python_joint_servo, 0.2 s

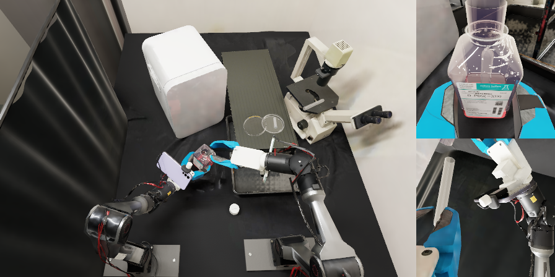R joints 5 66 -57 62 61 -144, 293 -16 301, 38 82 -44, -92 26 -30, 12. L joints -17 91 -19 30 -46 131, 366 29 80, 68 -61 -41, -70 -70 -11, 79. Camera -93 9 1052, 51 -1 -86, -4 -100 -1
right.servo_j([0.086, 1.154, -0.988, 1.087, 1.065, -2.520])
right.gripper.move(0.012)
left.servo_j([-0.290, 1.597, -0.327, 0.516, -0.796, 2.295])
left.gripper.move(0.079)

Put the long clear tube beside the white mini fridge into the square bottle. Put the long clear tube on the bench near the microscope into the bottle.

right.gripper.move(0.007)
left.servo_j([-0.179, 1.625, -0.376, 0.733, -0.896, 2.349])
left.gripper.move(0.037)
